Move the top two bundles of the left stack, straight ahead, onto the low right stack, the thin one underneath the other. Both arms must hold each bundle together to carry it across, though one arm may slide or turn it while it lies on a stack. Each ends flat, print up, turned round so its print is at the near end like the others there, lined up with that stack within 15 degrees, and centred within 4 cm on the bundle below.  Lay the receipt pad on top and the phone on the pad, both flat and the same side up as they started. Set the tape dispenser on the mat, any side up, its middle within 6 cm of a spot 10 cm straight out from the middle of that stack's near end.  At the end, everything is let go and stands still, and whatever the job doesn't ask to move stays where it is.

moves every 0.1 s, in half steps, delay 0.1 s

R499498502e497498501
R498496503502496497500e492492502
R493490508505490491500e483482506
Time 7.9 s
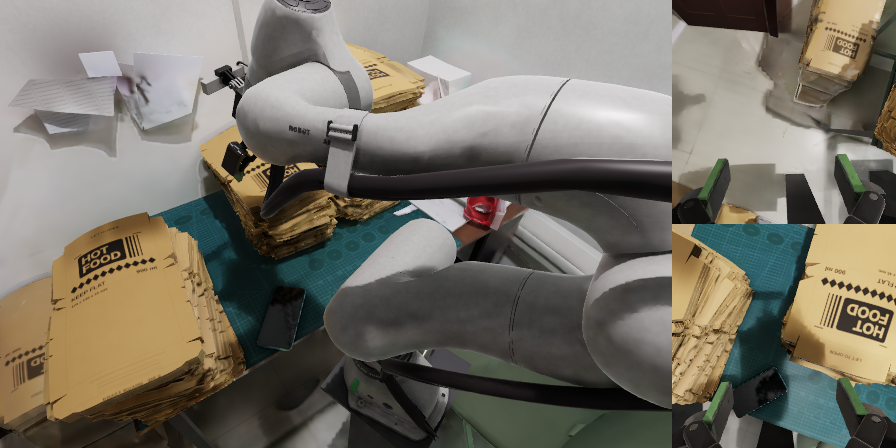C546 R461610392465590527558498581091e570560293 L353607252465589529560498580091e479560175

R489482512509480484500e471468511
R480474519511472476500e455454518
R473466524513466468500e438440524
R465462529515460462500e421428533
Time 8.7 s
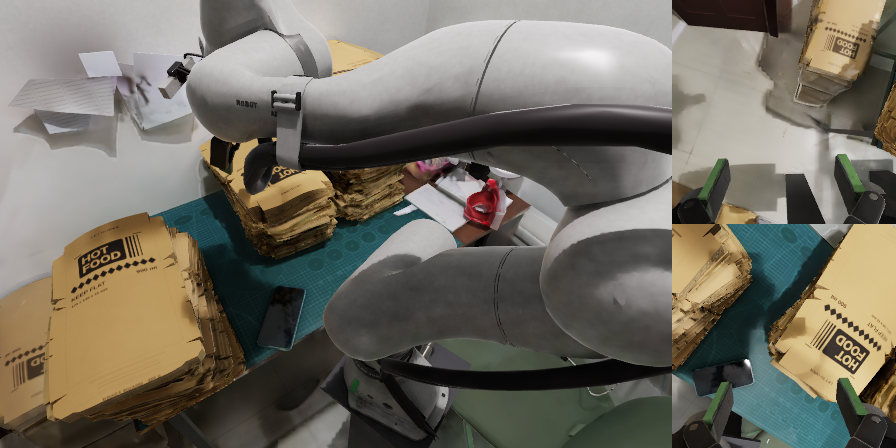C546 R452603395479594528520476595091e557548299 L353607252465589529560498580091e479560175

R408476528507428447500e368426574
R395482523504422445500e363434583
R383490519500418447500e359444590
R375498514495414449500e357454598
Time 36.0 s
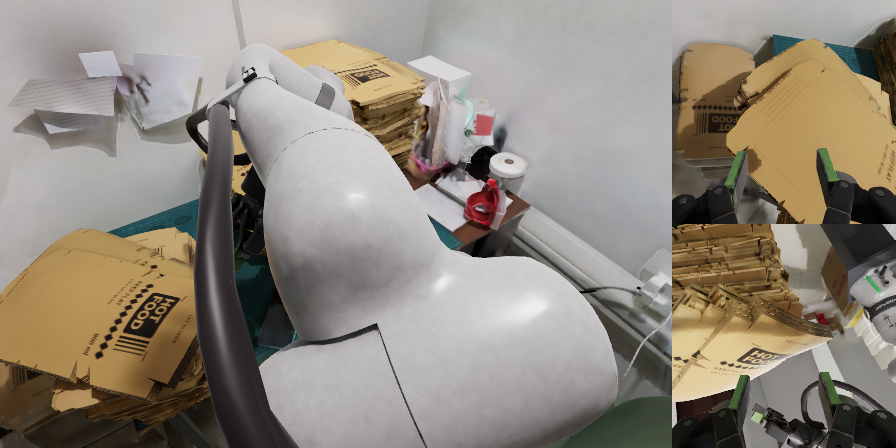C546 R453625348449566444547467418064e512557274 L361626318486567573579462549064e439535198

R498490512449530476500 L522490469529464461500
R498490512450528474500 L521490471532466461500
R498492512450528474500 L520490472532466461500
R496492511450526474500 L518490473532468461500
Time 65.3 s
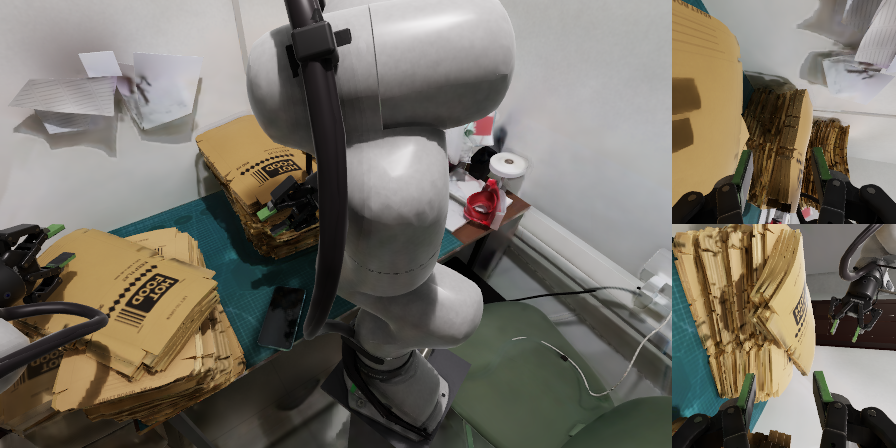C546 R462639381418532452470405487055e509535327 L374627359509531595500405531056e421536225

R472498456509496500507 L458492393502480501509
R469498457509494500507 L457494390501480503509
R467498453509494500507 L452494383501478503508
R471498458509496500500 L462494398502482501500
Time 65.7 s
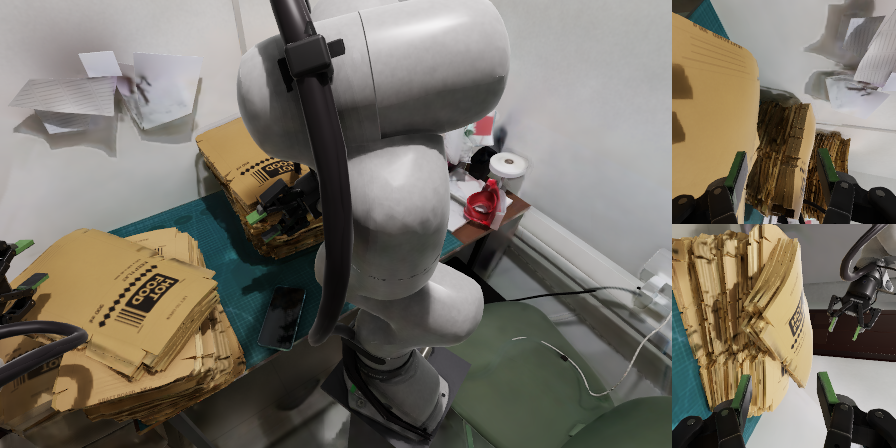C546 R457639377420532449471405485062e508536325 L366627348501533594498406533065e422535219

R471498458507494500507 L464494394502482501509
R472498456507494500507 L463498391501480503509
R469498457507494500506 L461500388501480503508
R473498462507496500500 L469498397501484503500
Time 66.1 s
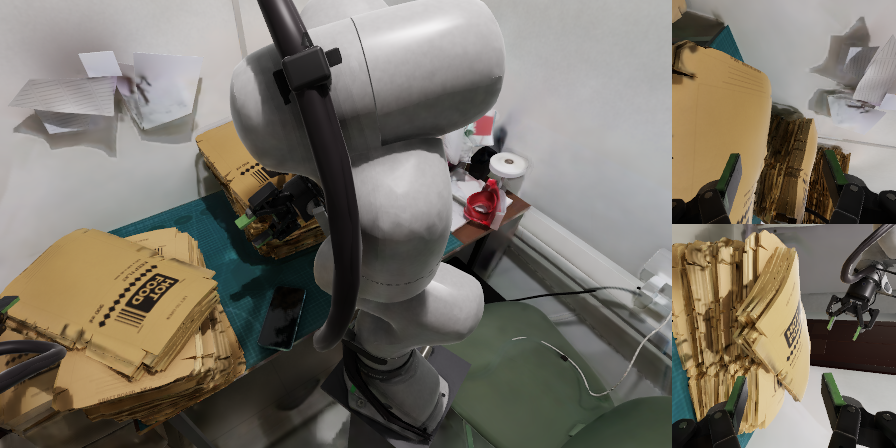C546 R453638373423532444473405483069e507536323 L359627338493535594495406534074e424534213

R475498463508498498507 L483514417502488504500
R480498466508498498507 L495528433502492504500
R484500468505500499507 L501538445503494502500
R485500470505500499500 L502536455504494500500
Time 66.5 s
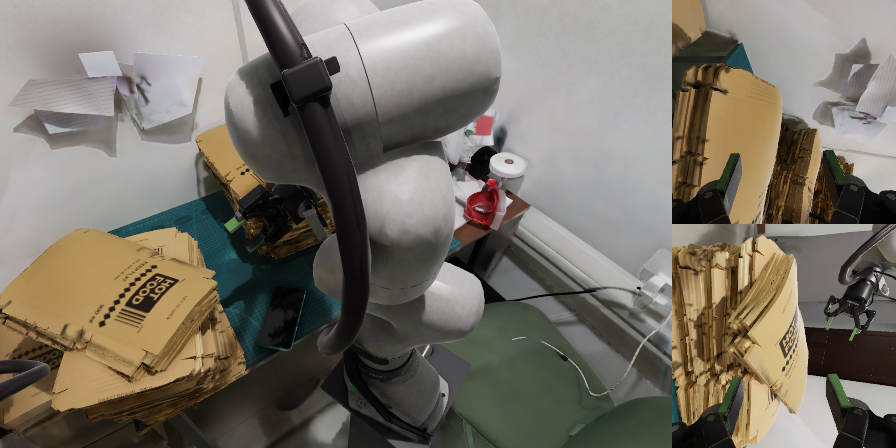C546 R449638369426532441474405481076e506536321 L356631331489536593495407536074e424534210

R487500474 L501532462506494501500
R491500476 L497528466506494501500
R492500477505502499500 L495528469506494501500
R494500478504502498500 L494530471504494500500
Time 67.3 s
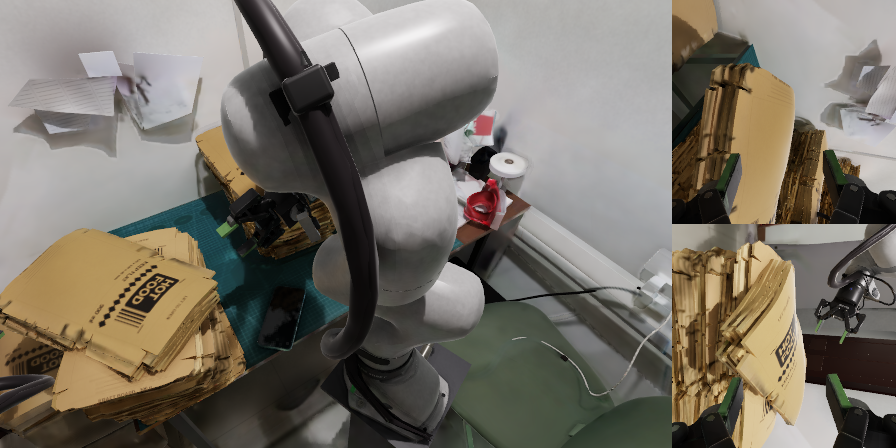C546 R446638366427532439475405480076e505536320 L356636329489536593494407535074e423534212

R499500486506506497500 L494514474506494501500
R500500488505506499500 L496510475504494500500
R500500488505506499500 L498510476504496500500
R502502488506504497500 L498510476504496500500
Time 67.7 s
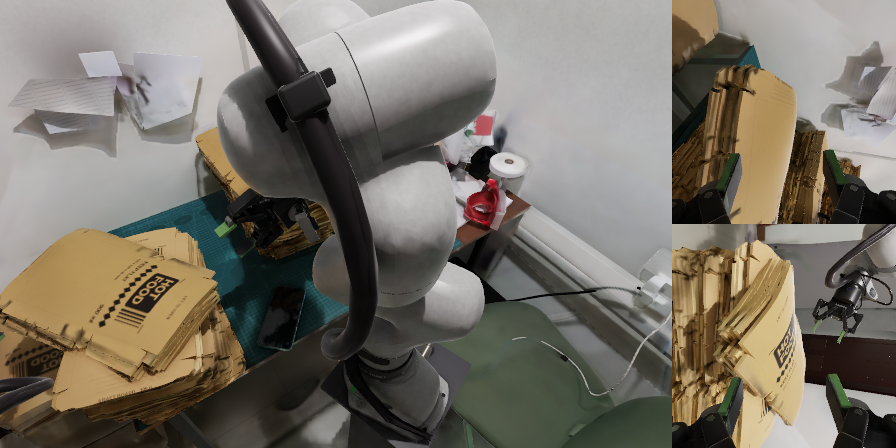C546 R446638365426532440475405481076e504537318 L356637328488535593494406535074e423534212

R502502492506502497500 L499508478504496500500
R502500497506502497500 L498504483
L501498489
L502494497
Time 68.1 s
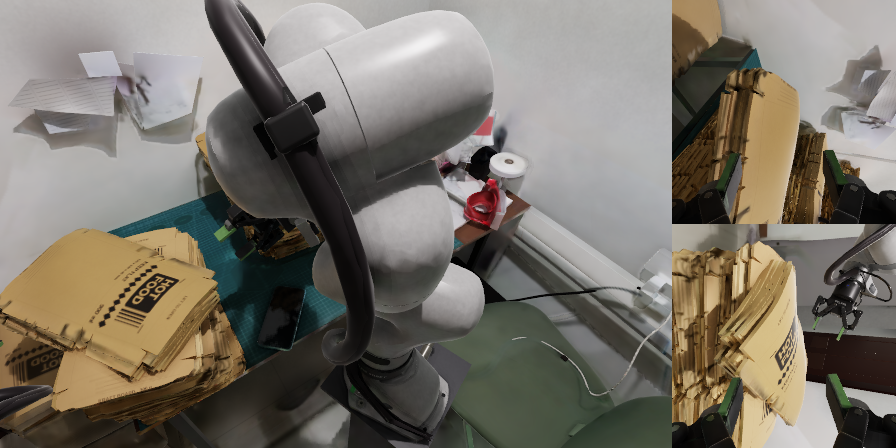C546 R446638364426534442473406479076e503538314 L355639326487534593494406534074e422534212

L503490499
L503490499
L503492499
L503492499
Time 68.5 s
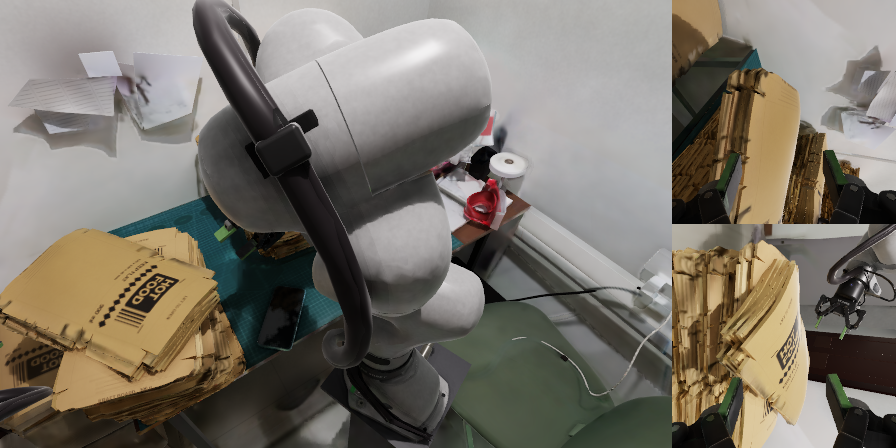C546 R447638364427535442472406478076e502539312 L355639326487534593494406533074e423534212

L503492499
L503494499
L504496498
L504500498
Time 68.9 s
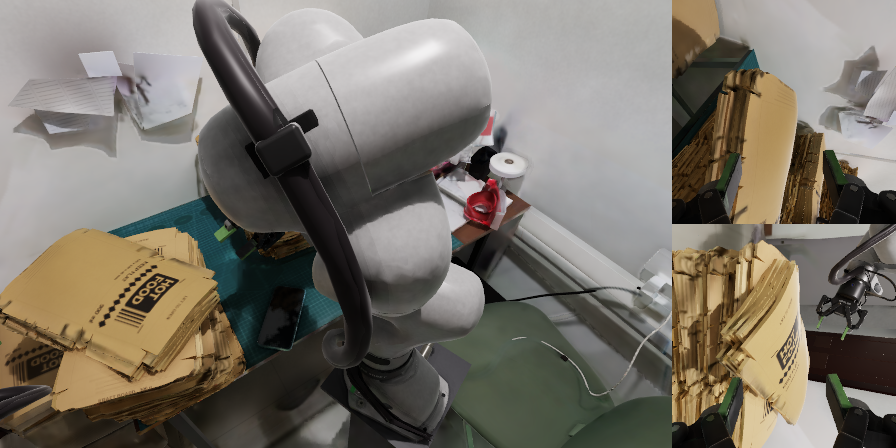C546 R447638364427535442472406478076e502539312 L355637326486533593494406533074e423534211

L504502498
hold
hold
hold
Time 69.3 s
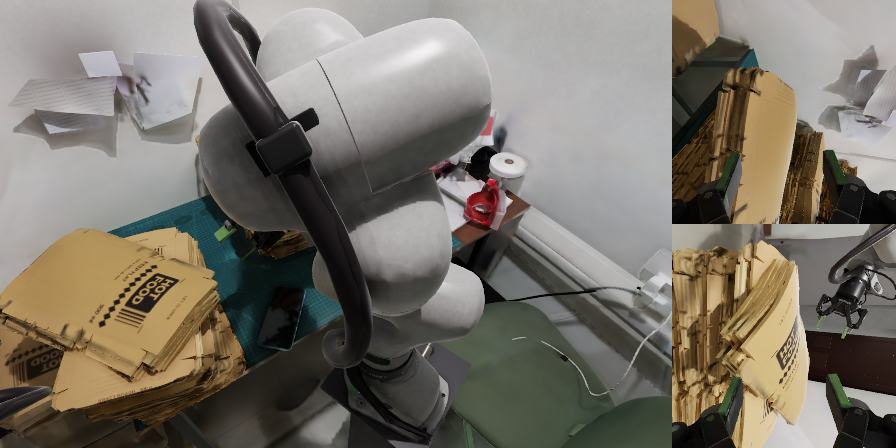C546 R446638364426535442473406479076e502538313 L356638326486533593494406533074e423534211

hold
hold
hold
hold
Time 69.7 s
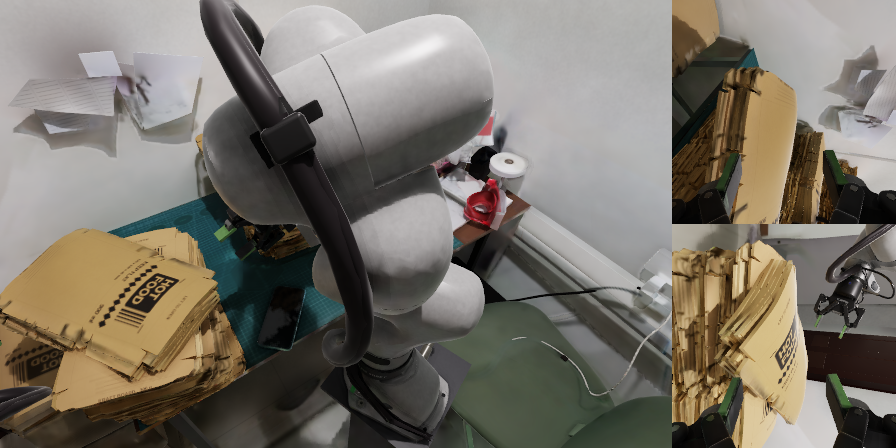C546 R446638365426534442473406480076e503538313 L356638325486533593494406533074e423534211

hold
hold
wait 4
R498532496492498509500 L500528509512500502500
R492560493485500519500 L498556515525500505500
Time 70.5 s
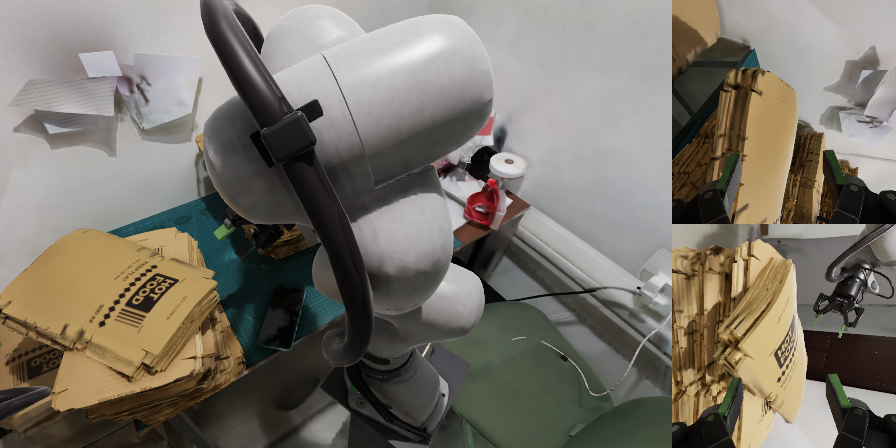C546 R446639365426533442474406480076e505537319 L356638326486530594494405530074e422534213

R492566493483500522500 L496566516527502506500
R485574489476500530500 L483596518528500504500
R481578489473502535500 L472608525529498505500
R482566492477502533500 L469600526527498506500
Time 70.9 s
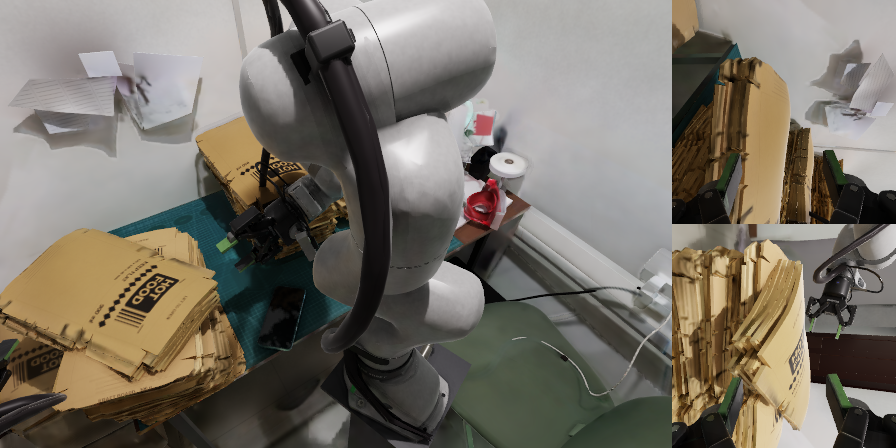C546 R444650362423521440483402488076e513537340 L358645329487514598496401514074e416537223

R469546482482500527500 L468588537516498504500
R459526474488498521500 L463568553510498503500
R451516465496496511500 L462542570505498503500
R446510458502496504500 L470528582
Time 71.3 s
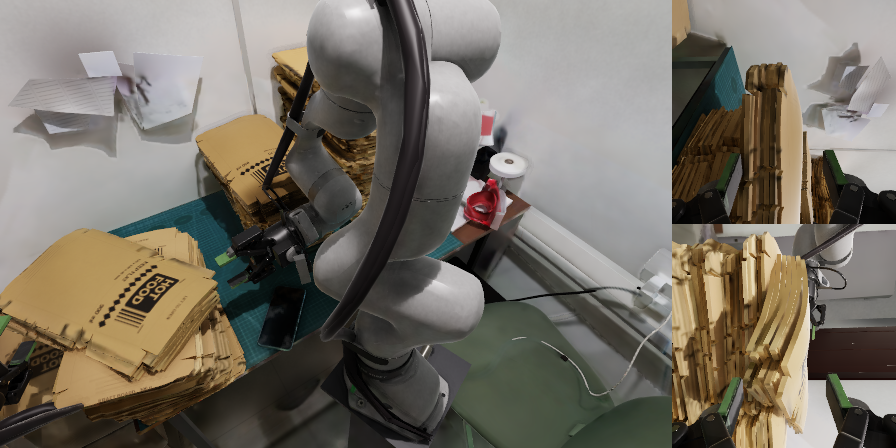C546 R438655359421507439493400498076e520540360 L355653335485509599497400509074e409541235

R458506465506496501500 L479522564
R475506474508496498500 L484526539
R490508485508498498500 L485530519
R498506496508502498500 L485530510
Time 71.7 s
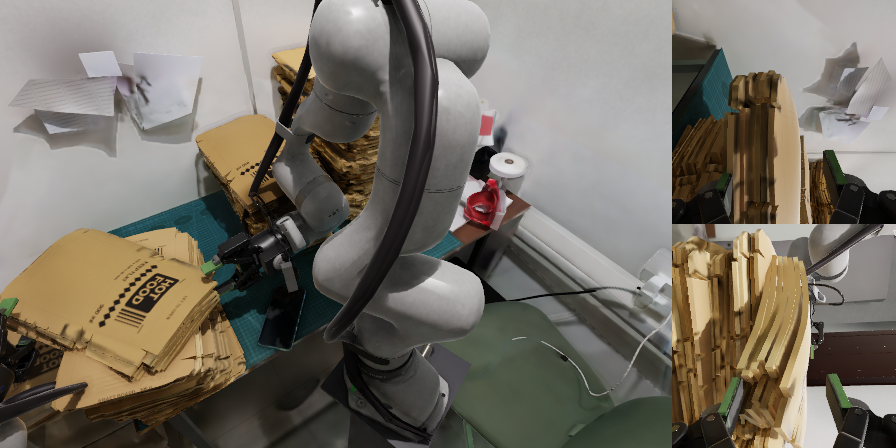C546 R434655356422506438493400498076e520541363 L355652340486507599498400507074e408543239

R499506497507502500460 L486530508498500499460
R500506496507502500460 L486530508498500499460
R501506494507500500460 L487528506500500500460
R502504492505500499460 L488520505500500500460
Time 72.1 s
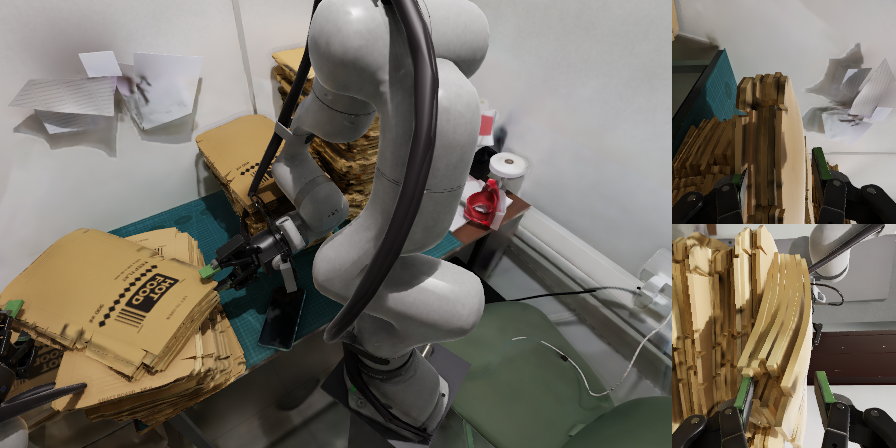C546 R434655356421507439494400496039e520541363 L354656341486509599497400509040e407544240

R504502493504500498460 L490504506502500501460
R506504494504500498464 L494502503500498500463
R507506492504500498464 L494500503500498500463
R507504492504498498464 L495500501500498500463
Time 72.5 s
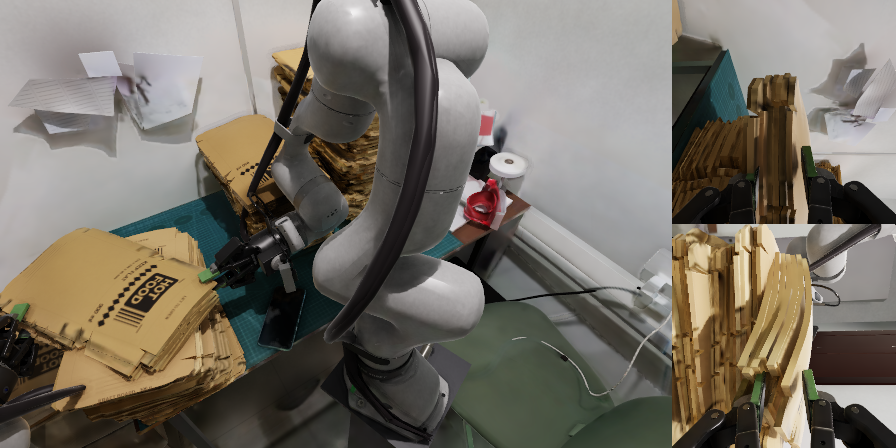C546 R433655356421507439494400496036e520541362 L354656341486508599498400508038e406545242

R507504492 L495500501
R506504494 L495500501
R507504495 L495500501
R507504495 L495500501
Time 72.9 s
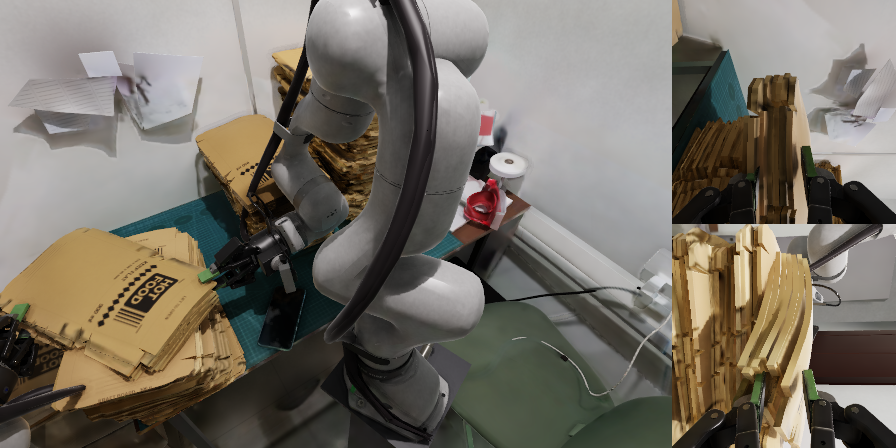C546 R433655356421508439494400495037e519540361 L354656341486508599498400508038e406545242

R507492495 L495488501
R507480495 L495476501
R507458495 L495454501
R506438497 L495432501
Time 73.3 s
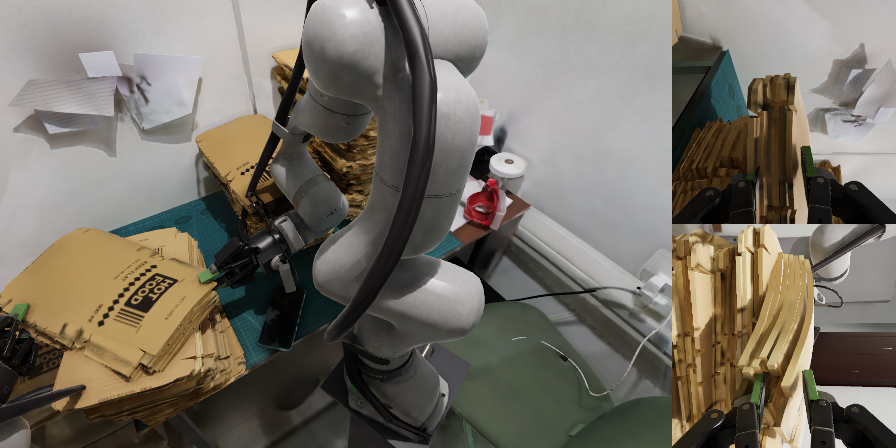C546 R434655356421509439493400494037e517539356 L354656341486508599498400508038e406544241

R505414499 L493406500
R503398502 L495380497
R503414502 L495384493
R502436501 L495400488505500503490
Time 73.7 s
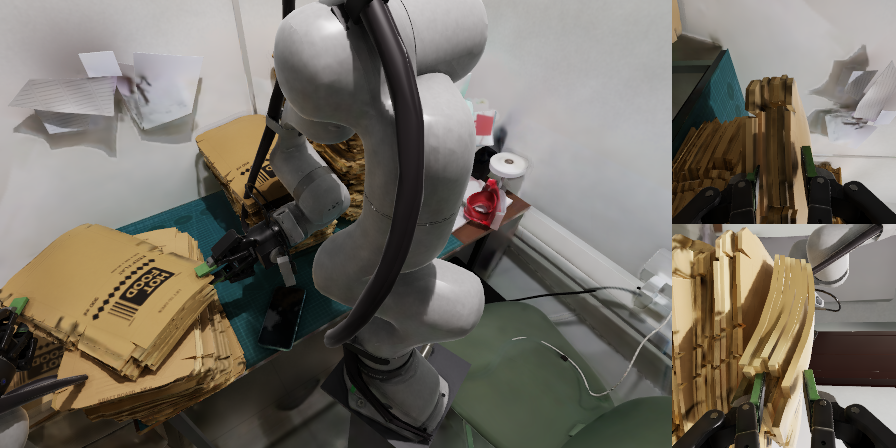C546 R434646356421511440491401494037e512536343 L354651343486511598497401510038e408543239

R502458501 L496420484505500503490
R501470503495498504490 L496436479
R498472508494500506490 L494442478
R497470510493500508490 L493440480506500501490
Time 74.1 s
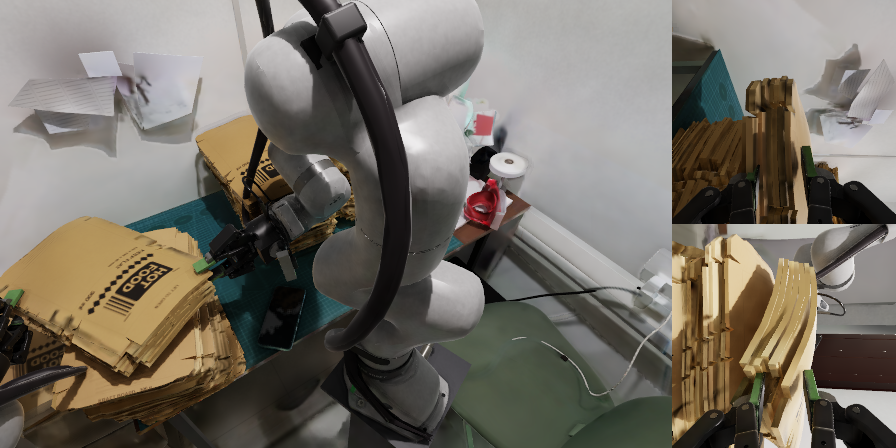C546 R435644354422513439490401492038e508535333 L354649344486511598497401511038e410541236

R496470511493500508490 L492438482506500501490
R495468513493500508490 L492438482506500501490
R495468513493500508490 L492438482506500501490
R498434524493500508490 L495402497506500501490
R502398536493502508490 L498368512506502501490
R513386546495506509490 L507354536506508501490
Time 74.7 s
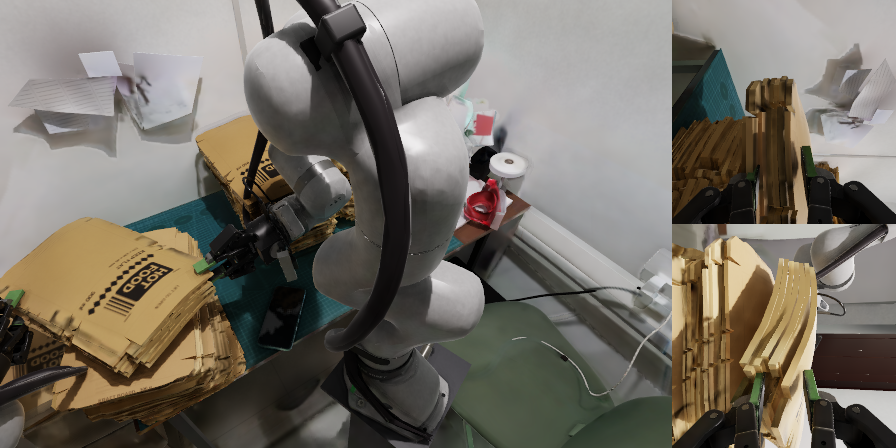C546 R435643355421513439489401493038e507536330 L354647345486512598497401511038e411541235

R523386552495510509490 L515352555508512502490
R528398553498512508490 L519368559508514502490
R536424550497516505490 L526398568509516500490
R540446551495518504490 L532420573507518500490
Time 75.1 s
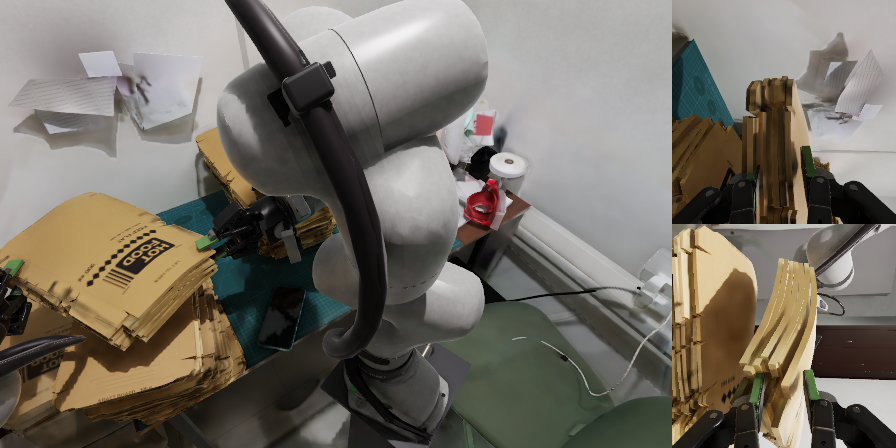C546 R439632360418512444491401493038e504537320 L357635355492510599498401510037e414539234

R545460551495520504490 L537436581504520500490
R536468546494516503490 L529446567504518500490
R538470547494516503490 L530450572504520500490
R538468550493516505490 L532450578505520499490
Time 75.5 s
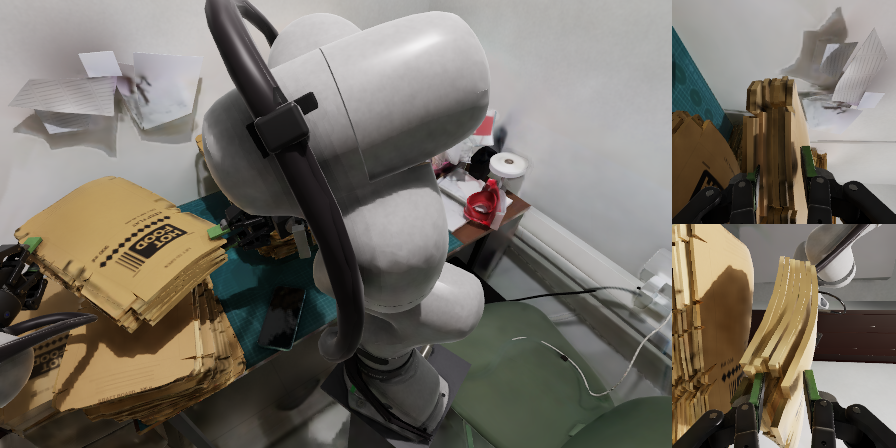C546 R444631365413512452490401493038e502538315 L363633366500510599499401510037e413542239

R544468553493518505490 L538448586505522499490
R538466547494514506490 L531446571504518500490
R538466547494514506490 L532446573504520500490
R539466548494514506490 L534446577504520500490
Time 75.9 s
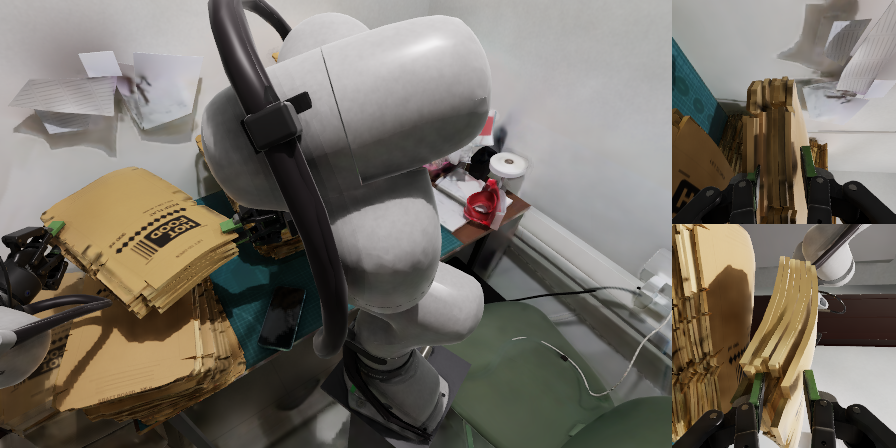C546 R449631370409512459489401494038e502538316 L368633377508510599499401510037e412545245

R542466552494516506490 L537444584504522500490
R538466547495514504490 L533446572504518500490
R538466547495512504490 L534448570503518502490
R539468548497512505490 L535448568503518502490
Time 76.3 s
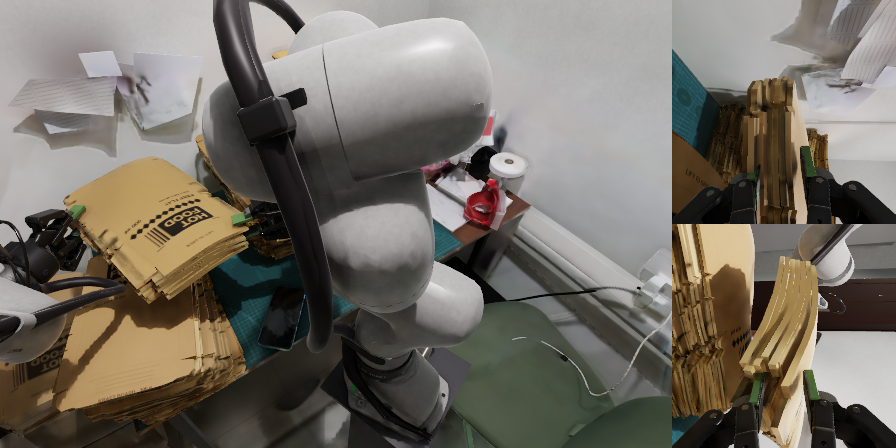C546 R453630374407512466489401495038e502538316 L373633388515509598499400510037e411549251

R541468549495512504490 L537448572503518502490
R544470553494512506490 L540450576503518502490
R548470557494512506490 L545450583503518502490
R550470561494512506490 L547450587503518502490
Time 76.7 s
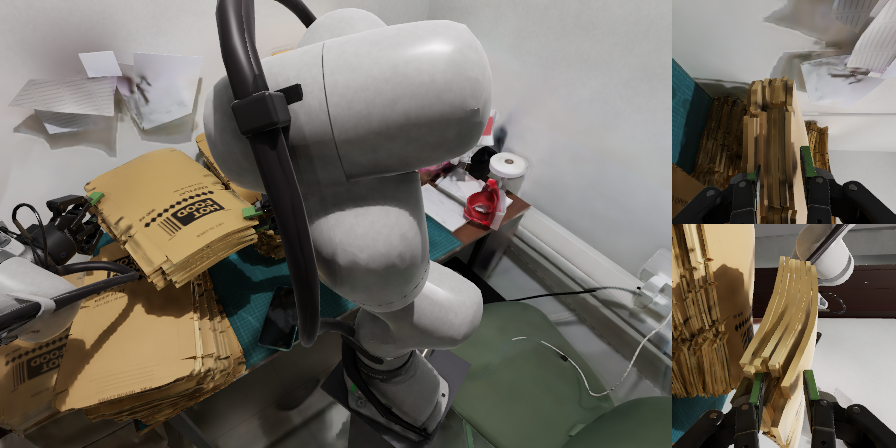C546 R458630379404512473488401496038e502538317 L379633398522509597500400509037e410553257

R553470565494512506490 L550450591503518502490
R544470560496510507490 L538450575502516504490
R545472562495508509490 L540448576502514504490
R548472569493506508490 L541448577502512504490
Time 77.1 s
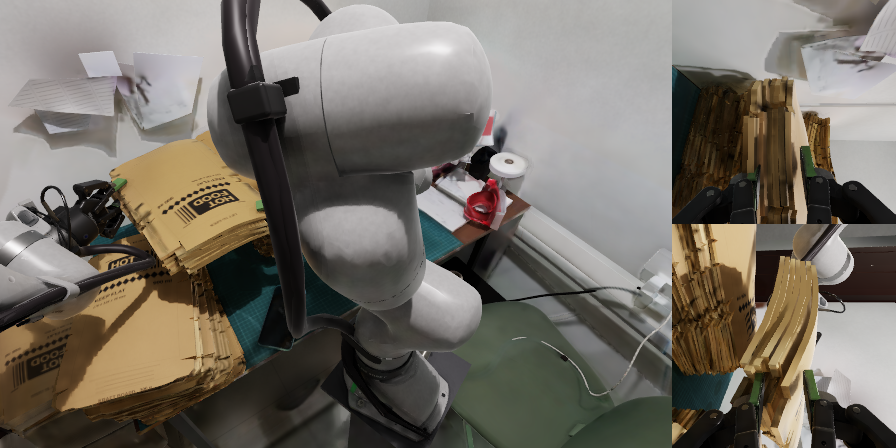C546 R463630384403513480487401496038e503537319 L385633408528508596500400508037e410558263

R554472575493506508490 L547448582501514503490
R549472567492504509490 L539448568501512503490
R553474569494504510490 L542448572502512504490
R555476573494502510490 L545448574502512504490
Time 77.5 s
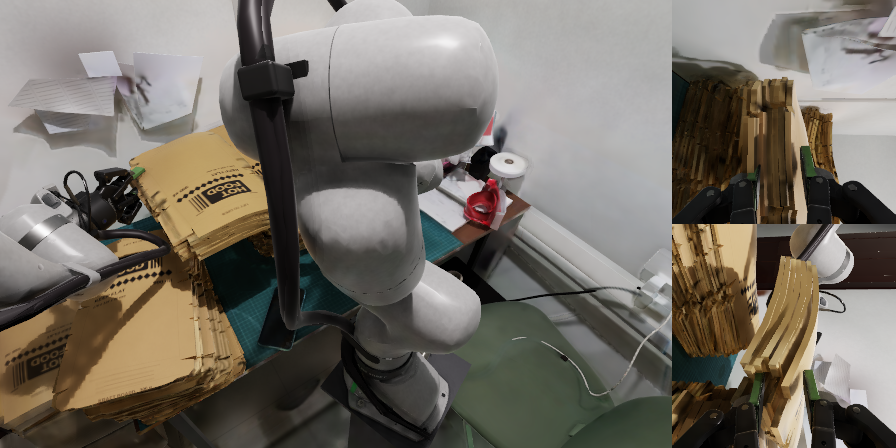C546 R469630391402514485486401496038e505536323 L393633419533508594500400509037e411564270

R561476579494504510490 L550448582502512504490
R554476567494502510490 L540446567501510505490
R556478571494502510490 L544448569501510505490
R558478572494502510490 L546448572501510505490
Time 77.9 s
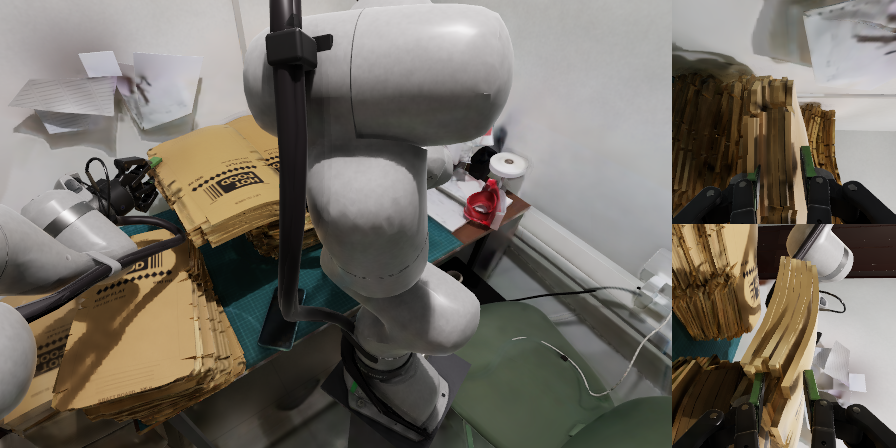C546 R474629397402514489486401497038e510535328 L399633428536508593500400509037e413571275

R564478578496504511490 L553448581502512504490
R555478568496502511490 L545448567502510504490
R557488569496502511490 L545460570504510505490
R559496570496502511490 L546472572503510506490
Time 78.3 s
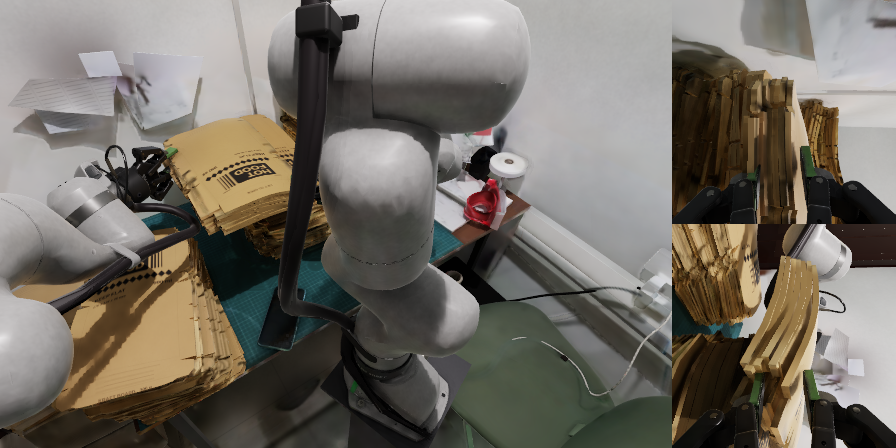C546 R479629404401515492486401497038e515534333 L406633438540508591500400509037e414579280

R562502572495504513490 L550478577503512506490
R554498563495502513490 L542474563503510506490
R546510552497500514490 L532486548503508506490
R538520542495498513490 L522502533503506506490
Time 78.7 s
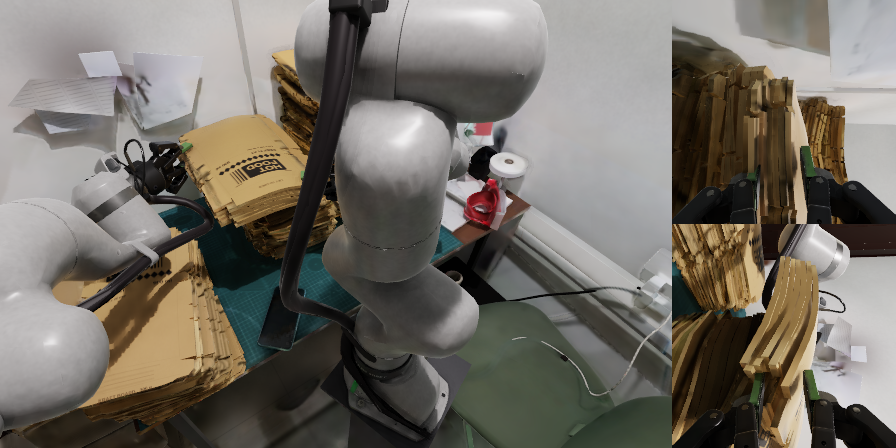C546 R483631409401515495485401497038e520534338 L411635445542507590499400508036e415587284

R534528533495498513490 L517514523500506507490
R533526528493498512490 L515518518499506506490
R530526524493498512490 L513524514499504506490
R529524521492498509490 L511530509496504507490
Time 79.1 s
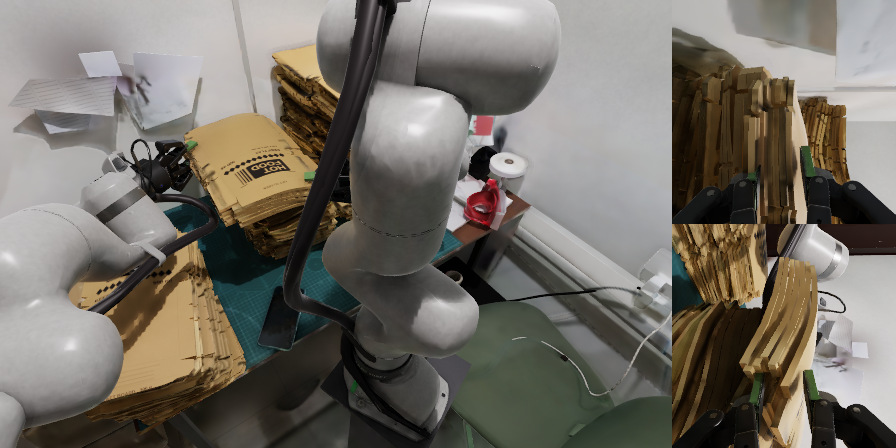C546 R484635411401513495487401496038e524535342 L412636447543505590500400505036e416592286

R529522519492498509490 L509534505494502506490
R527522518492498509490 L508538502494502506490
R527520518492498509490 L508540502493502505490
R528522516493498508490 L506544501493502505490
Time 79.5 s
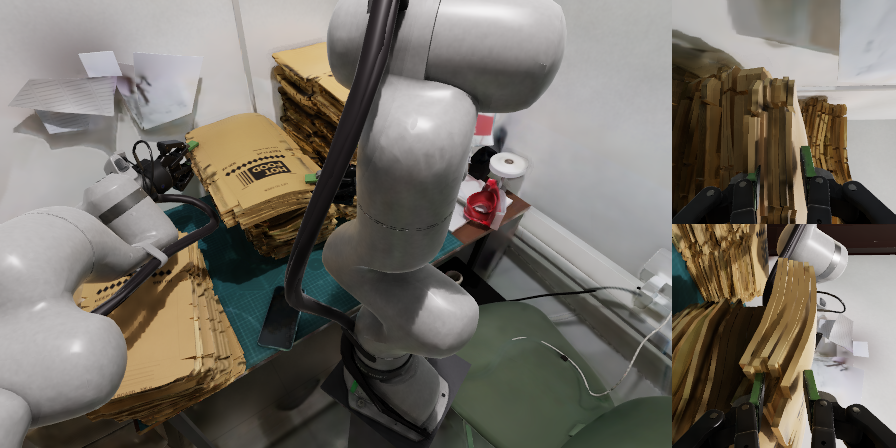C546 R484636412401512495488401496038e526535345 L412637448544504590501400505036e415594286

R528524516493498508490 L506550501493502505490
R528528516493498508490 L507554500493502505490
R528526516492498507490 L507554500493502505490
R528526516492498507490 L507554500493502505490
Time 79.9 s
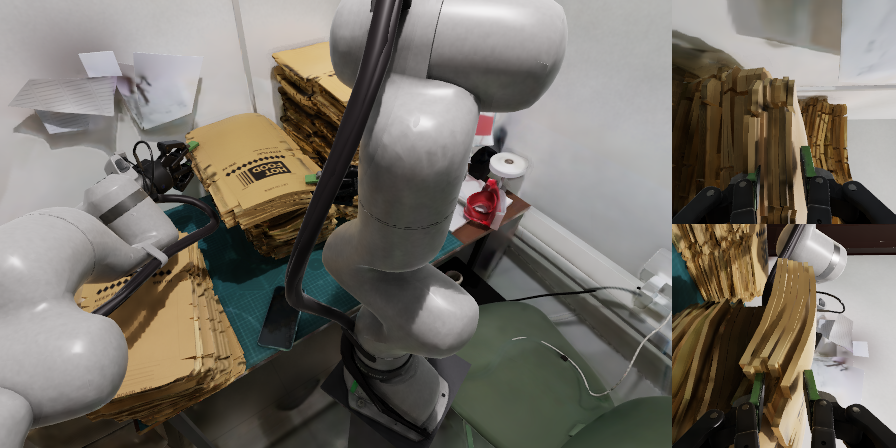C546 R484637412401512495488401497037e527535345 L412637448544504590500400504036e415595287

R528524516492498507490 L507552500493502505490
R528524516494498506490 L507550500493502505490
R528524516494498506490 L505550499493502505490
R528524516494498506490 L505550499493502505490
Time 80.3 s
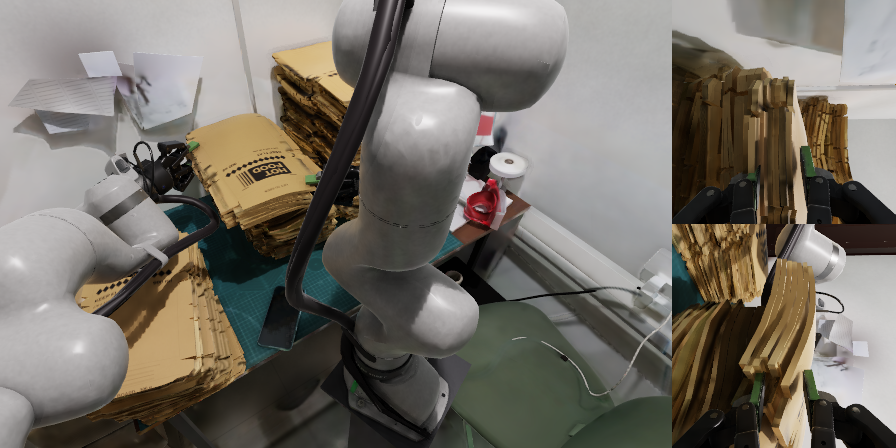C546 R484637412401511494489401497037e528536346 L412637448544504590500400504036e415595287

R526522515494500506490 L505550499493502505490
R526522515494500506490 L505550499493502505490
R526520515494500506490 L505548499493502505490
R526520515495500504490 L505548499493502505490
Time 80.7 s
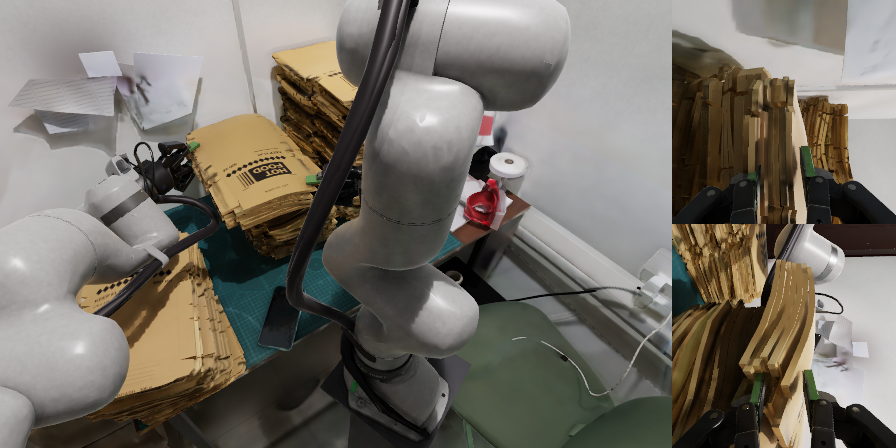C546 R485637412401511494489401497037e528536347 L412638448544504590500400504036e415596287

R524520514495502504490 L505548499493502505490
R524520514495502504490 L506548497493502505490
R524520514495502504490 L505548496493502505490
R517512510495502504539 L504530498485502510540
R509504505495502504539 L503514499477502512540
R505500503495502504539 L501504498472502516540
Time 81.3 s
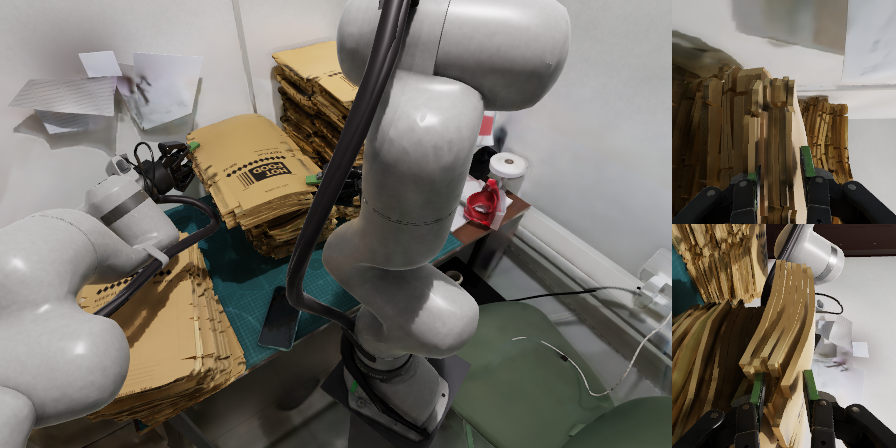C546 R485638412401511494489401497052e528536347 L412639448544508589501400509052e416596287

R499492497494500506530 L500486500472500516531
R499492497494500506521 L500476500482500515523
R499492497494500506508 L499474497489500512510
R499494497494500506500 L499478495492502509500
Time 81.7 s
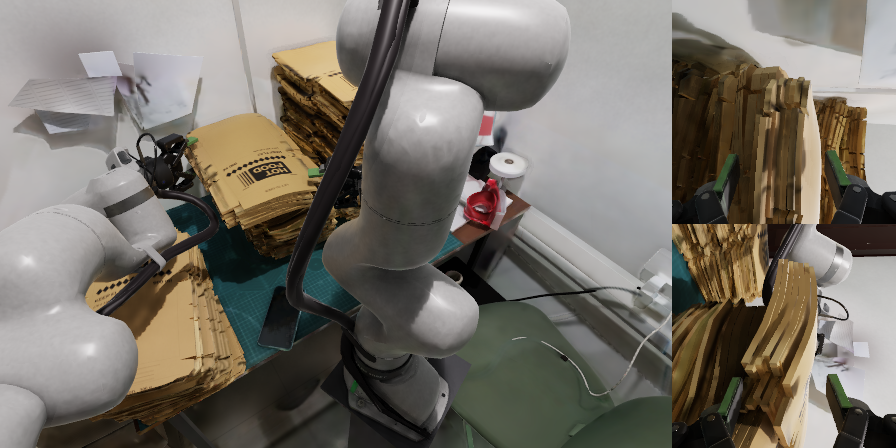C546 R485637412401512494488401497080e528536347 L413639449544516588505401516081e418596287

R499494497494500506500 L497482494493502508500
R499494497494500506500 L495482493495502509500
R499496497493502505500 L497482494495502509500
R500498500493502505500 L499482495496500507500
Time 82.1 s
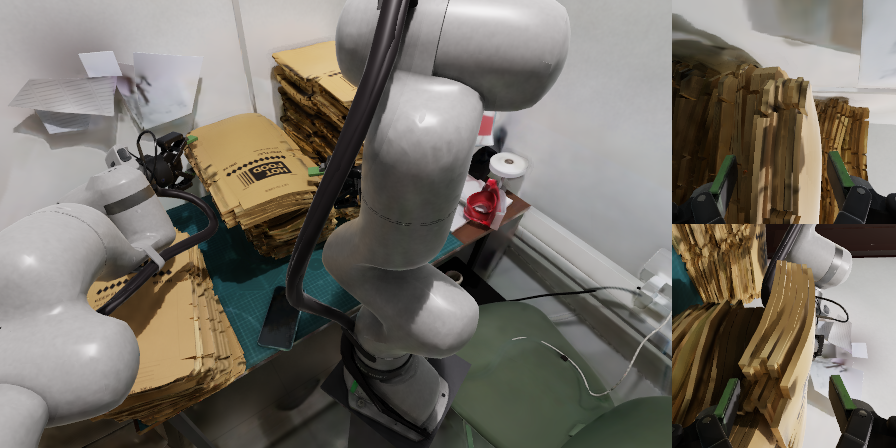C546 R484637411401510493490401498080e528536347 L412638449544519588507402517081e418595287

R501500503494502503500 L500486496
R501500505 L503496495
R500500504 L501504494
R510500487 L483510481
